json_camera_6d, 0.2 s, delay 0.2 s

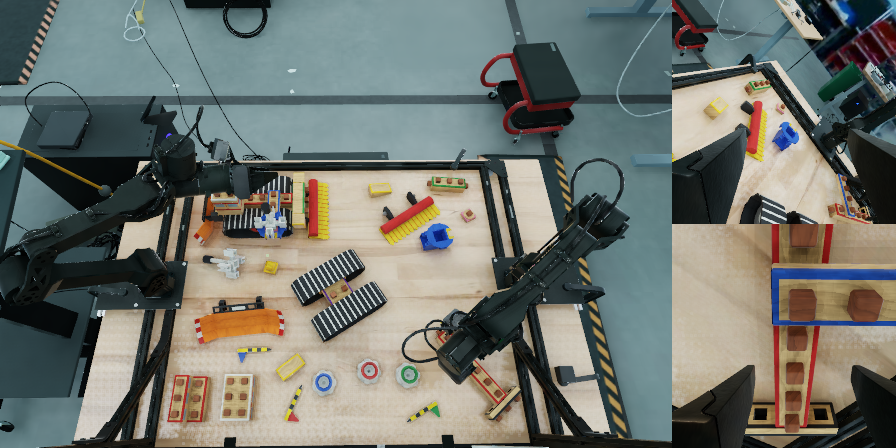R 310 299 899, 15 59 79, 78 -57 27, 52. L -145 -106 848, 91 -16 39, 42 23 -88, 57. Camera 1016, 0 -43 -90
{"right": {"position": [0.310, 0.299, 0.899], "rotation": [-0.612, -0.574, 0.545, 0.776, -0.569, 0.272], "gripper": 0.052}, "left": {"position": [-0.145, -0.106, 0.848], "rotation": [-0.047, -0.959, -0.278, 0.421, 0.233, -0.877], "gripper": 0.057}}

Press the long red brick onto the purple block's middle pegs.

{"right": {"position": [0.317, 0.323, 0.929], "rotation": [-0.610, -0.570, 0.551, 0.777, -0.565, 0.276], "gripper": 0.051}, "left": {"position": [-0.145, -0.106, 0.848], "rotation": [-0.046, -0.960, -0.277, 0.420, 0.233, -0.877], "gripper": 0.056}}
